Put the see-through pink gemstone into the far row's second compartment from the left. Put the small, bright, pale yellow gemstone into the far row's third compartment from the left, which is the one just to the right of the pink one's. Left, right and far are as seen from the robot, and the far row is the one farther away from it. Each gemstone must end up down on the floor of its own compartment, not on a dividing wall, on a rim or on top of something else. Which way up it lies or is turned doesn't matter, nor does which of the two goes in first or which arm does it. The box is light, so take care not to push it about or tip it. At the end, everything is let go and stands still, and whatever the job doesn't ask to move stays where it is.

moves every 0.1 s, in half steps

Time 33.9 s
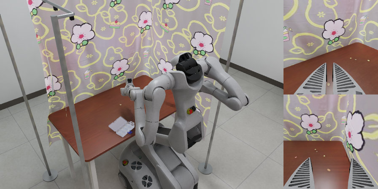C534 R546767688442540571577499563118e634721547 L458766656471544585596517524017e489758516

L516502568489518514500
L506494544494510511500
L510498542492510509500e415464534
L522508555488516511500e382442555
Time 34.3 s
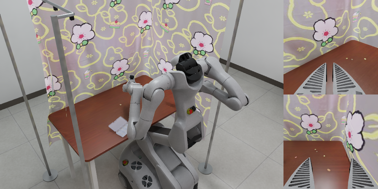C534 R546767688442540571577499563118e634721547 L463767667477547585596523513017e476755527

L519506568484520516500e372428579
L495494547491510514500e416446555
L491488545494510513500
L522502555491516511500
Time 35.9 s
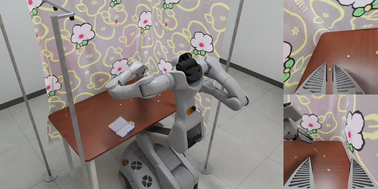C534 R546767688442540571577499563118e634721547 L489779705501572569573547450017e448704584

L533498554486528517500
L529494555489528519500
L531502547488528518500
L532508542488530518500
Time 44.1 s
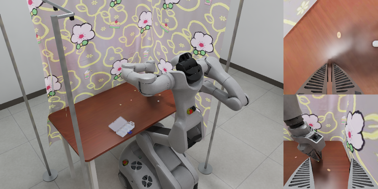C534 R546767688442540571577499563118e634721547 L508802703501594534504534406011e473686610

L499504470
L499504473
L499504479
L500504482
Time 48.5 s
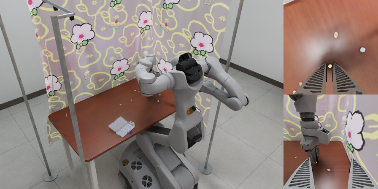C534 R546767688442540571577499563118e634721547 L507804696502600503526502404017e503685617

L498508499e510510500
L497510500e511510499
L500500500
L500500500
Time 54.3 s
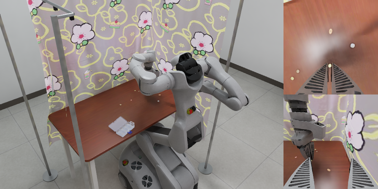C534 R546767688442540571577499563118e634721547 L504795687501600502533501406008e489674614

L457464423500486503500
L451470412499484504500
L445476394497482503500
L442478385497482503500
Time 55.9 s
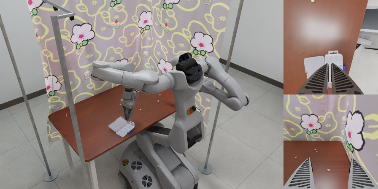C534 R546767688442540571577499563118e634721547 L465791595494600494574501433007e438657558

L479508462502492501500e499482463
L489508475500494500500e507474482
L491498508506498502500
L494498511
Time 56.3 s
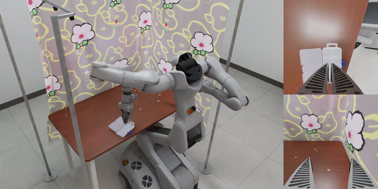C534 R546767688442540571577499563118e634721547 L463793590493600493576501435007e438655554

L498498509
L499498507
L499498507
L501498506
hold
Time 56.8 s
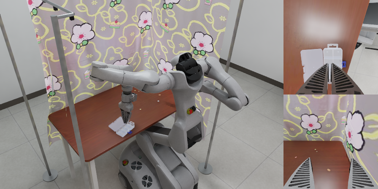C534 R546767688442540571577499563118e634721547 L462793590493600494576502435007e438655554

hold
hold
hold
L504492508498506499514
L507486516500510497512
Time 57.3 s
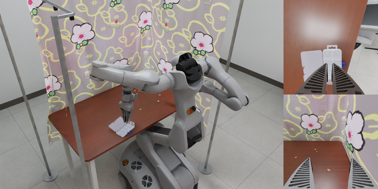C534 R546767688442540571577499563118e634721547 L463792592494600495575501433015e438654555

L514486543501522498506
L524488562501532498500e532460565
L536494576500542497500e544454585
L536490597503548497500
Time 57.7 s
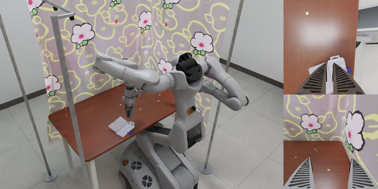C534 R546767688442540571577499563118e634721547 L468790604495600496560500420018e443649564

L542496603503550497500
L547500604501552496500
L553508606502554494500
L550512606502554494500
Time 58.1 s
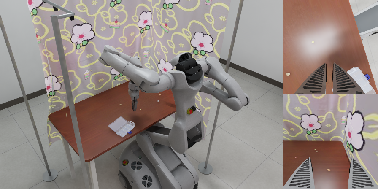C534 R546767688442540571577499563118e634721547 L479790630499600500522501403018e453645581

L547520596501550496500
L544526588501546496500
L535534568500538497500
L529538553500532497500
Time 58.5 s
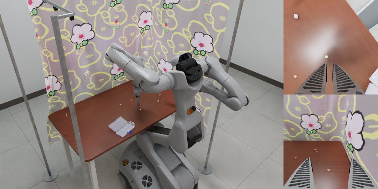C534 R546767688442540571577499563118e634721547 L487794648501600502492502400018e461648592

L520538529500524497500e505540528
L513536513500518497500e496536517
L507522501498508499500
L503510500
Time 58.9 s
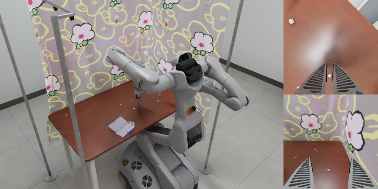C534 R546767688442540571577499563118e634721547 L489799651502600501482502402018e462653596

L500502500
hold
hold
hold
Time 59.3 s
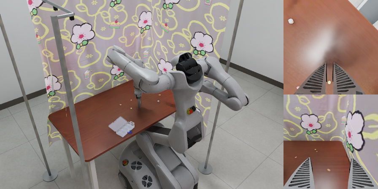C534 R546767688442540571577499563118e634721547 L489800651502600501482502402018e462653596

L485500503500504500500
L469498506500508500500
L443496510501512498500
L426492517501514498500
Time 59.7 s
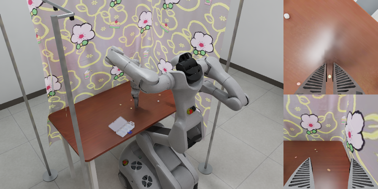C534 R546767688442540571577499563118e634721547 L482800652503600501475501403018e460653594

L429492517500512500500
L437494513500512500500
L457500508501510498500
L471504507503506500500
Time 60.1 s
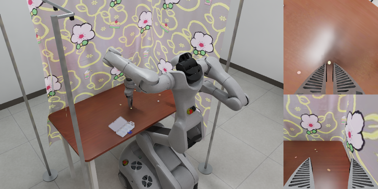C534 R546767688442540571577499563118e634721547 L471800654503600501467502405018e457654592

L486504504
L496502502
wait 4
L503502500
L504506501
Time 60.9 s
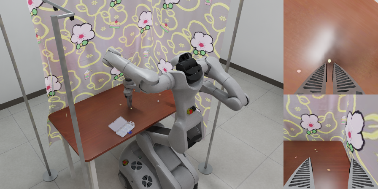C534 R546767688442540571577499563118e634721547 L470800654503600501467502406018e456654591

L508510499
L510512498
L507508498
L507506498
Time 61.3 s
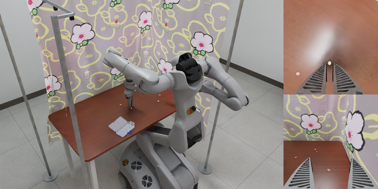C534 R546767688442540571577499563118e634721547 L471802654503600501467502406018e457655592

L508508499
L510510498
L507508498
L506506499
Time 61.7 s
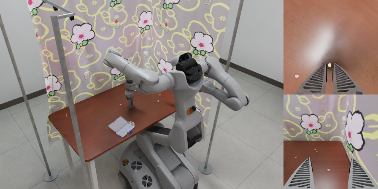C534 R546767688442540571577499563118e634721547 L473803654503600501467502406018e457656593

L503506500
L502506501
L499504502
hold
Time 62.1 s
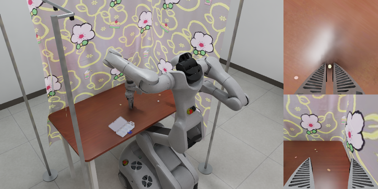C534 R546767688442540571577499563118e634721547 L473804654503600501467502406018e457657593

hold
hold
hold
L499502502
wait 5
L500502500500500500495
L500502500500500500495
L500502500500500500495
L500500500
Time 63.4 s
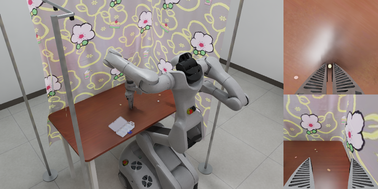C534 R546767688442540571577499563118e634721547 L473805654503600501467502406013e457657594

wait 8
L500502500
hold
hold
hold
hold
L500502500500500500495
L500502500500500500495
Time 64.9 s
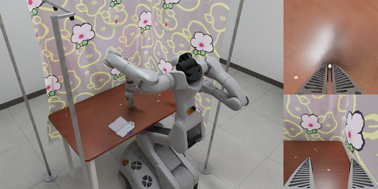C534 R546767688442540571577499563118e634721547 L473805654503600501467502406010e457657594

L501500498500500500495
L501500498500500500495
L500500500500500500495
L500500500500500500495
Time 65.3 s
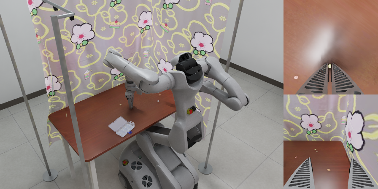C534 R546767688442540571577499563118e634721547 L473805654503600501467502406007e457657594

L501500498500500500509
hold
hold
hold
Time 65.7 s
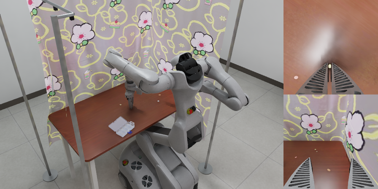C534 R546767688442540571577499563118e634721547 L473805654503600501467502406008e457657594

L501486498499494502500
L500472497499486502500
L499448486499474502500
L495434472499464502500
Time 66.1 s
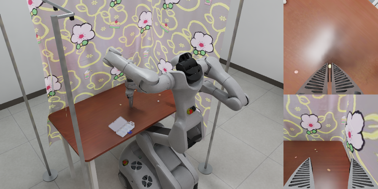C534 R546767688442540571577499563118e634721547 L472799651502600500480501402008e456653590

L488436443499456504500
L484446419499450504500
L483460408501448506500e463474428
L481470407501450506500e459490427
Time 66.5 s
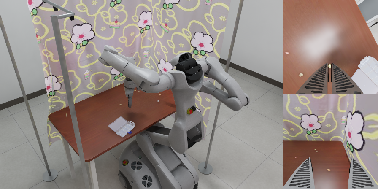C534 R546767688442540571577499563118e634721547 L469790634499600500514500401008e451646579

L482484397496448505500
L482488397497448503500
L482496397499450504500
L485502396499450504500
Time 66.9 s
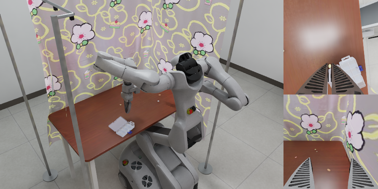C534 R546767688442540571577499563118e634721547 L464788616496600499545501411008e444647566

L488508402497454503500
L490512409496458502500e478522442
L493514424497464500500e489506457
L489510447500470503500
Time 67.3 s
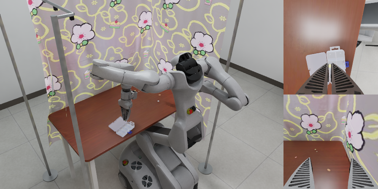C534 R546767688442540571577499563118e634721547 L461791594494600495571500430008e438653555

L494510469502478501500
L501512480500484500500
L505508491500492500500e506484505
L504502498e509480508
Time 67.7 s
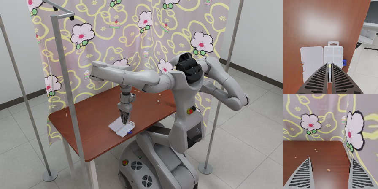C534 R546767688442540571577499563118e634721547 L461793589494600493577501437008e438654553

L500494510
L503496503
L503498503
L503498503
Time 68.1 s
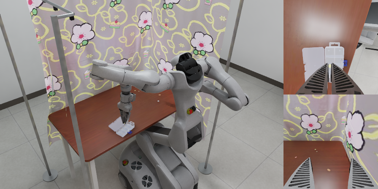C534 R546767688442540571577499563118e634721547 L461793590493600494577502436008e439652553

hold
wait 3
L503504500
L503510500
L500516500
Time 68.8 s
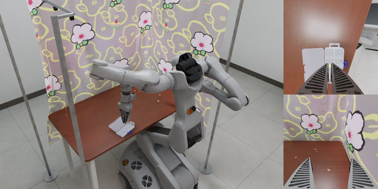C534 R546767688442540571577499563118e634721547 L461793590494600494577501437008e439652554

L501518498e511482522
L499516502e515474526
L491506514
L492508509
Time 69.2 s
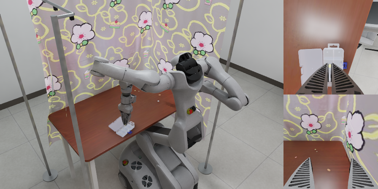C534 R546767688442540571577499563118e634721547 L462796590494600494578501437008e440650558

L495508503
L496510502502500501500e508488512
L497510500e511484515
L495500509502500501514
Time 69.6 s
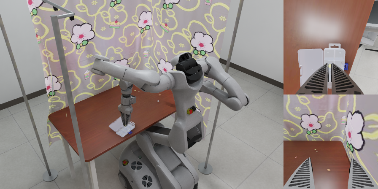C534 R546767688442540571577499563118e634721547 L462798590494600494578501437010e441649560

L496500505
L499500502500500500496
L499500502500500500495
L499500502500500500495
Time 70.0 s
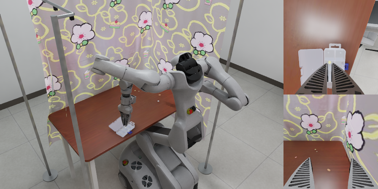C534 R546767688442540571577499563118e634721547 L462798590494600494578501437011e442648560

hold
hold
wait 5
L499486502
L500472503501502498500
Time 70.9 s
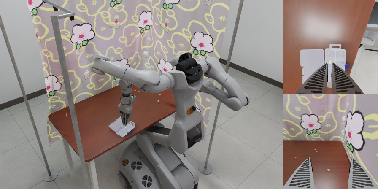C534 R546767688442540571577499563118e634721547 L462796590495600494578501437011e442647560

L501458524501504498508
L502452548503506500508
L501460581503508500505e535462545
L505470600501508498500e540470567
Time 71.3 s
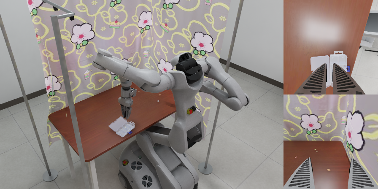C534 R546767688442540571577499563118e634721547 L463788603496600496575500434017e447642564

L503482625503510500500
L508494626503512500500
L510504625503512497500
L510510625501510496500
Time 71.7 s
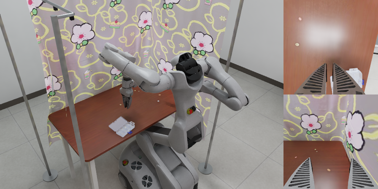C534 R546767688442540571577499563118e634721547 L463786630497600499569501428017e455642580

L512516627503510497500
L513520628503510497500
L514524621503510497500
L514528618503510497500
